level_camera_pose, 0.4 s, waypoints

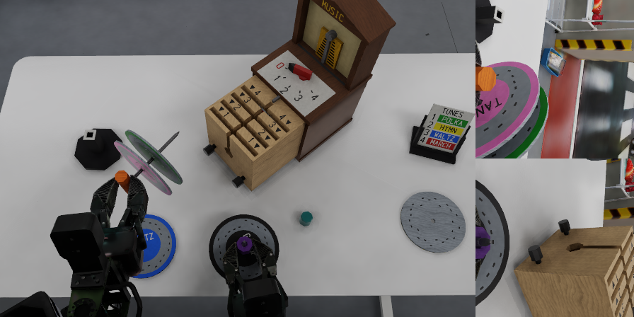R 8 769 198, -16 47 87, 98 0 18, 27. L -190 650 273, -6 37 93, 99 -6 9, 20. Camera 858, -1 90 44, 100 1 0
R502692299484547587598500518027 L453663318494537593599494509020

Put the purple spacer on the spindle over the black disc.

R502694299484547587598500518000 L453663318494537593599494509000
